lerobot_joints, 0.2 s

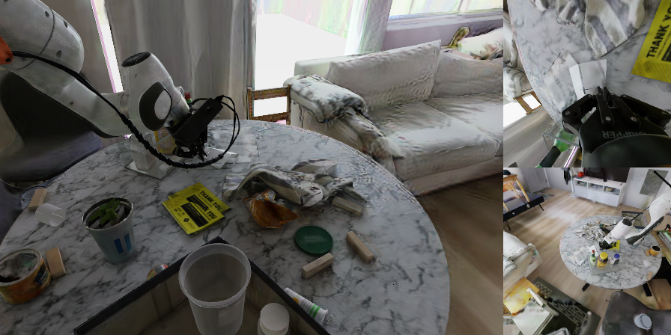R joints 5 50 0 -85 -22 159 -64, 801 69 50, 40 -10 -91, -91 3 -41, 10. Camera 235 -514 571, 67 47 -58, 58 -81 1
{"j1.pos": 5.0, "j2.pos": 50.0, "j3.pos": 0.3, "j4.pos": -85.5, "j5.pos": -21.7, "j6.pos": 159.2, "j7.pos": -63.8, "grip.pos": 12}

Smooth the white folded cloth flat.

{"j1.pos": 4.8, "j2.pos": 48.4, "j3.pos": 0.7, "j4.pos": -88.3, "j5.pos": -21.9, "j6.pos": 159.6, "j7.pos": -63.8, "grip.pos": 0}
